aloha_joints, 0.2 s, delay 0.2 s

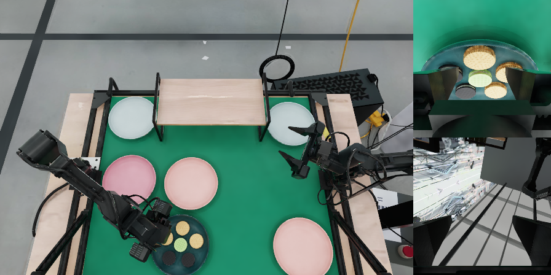R joints 5 4 2 13 27 -15, 59 -237 236, 38 91 18, -90 41 -17, 80. L joints -36 96 52 -19 -6 -12, -206 157 49, -18 -41 -89, 92 -40 0, 63. Camera -281 8 1018, 41 0 -91, 0 -100 0
[-0.634, 1.673, 0.900, -0.340, -0.107, -0.202, 0.79, 0.089, 0.066, 0.029, 0.228, 0.475, -0.258, 1.00]

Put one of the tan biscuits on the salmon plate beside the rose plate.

[-0.633, 1.704, 0.877, -0.282, -0.104, -0.212, 0.80, 0.089, 0.066, 0.029, 0.228, 0.475, -0.258, 1.00]
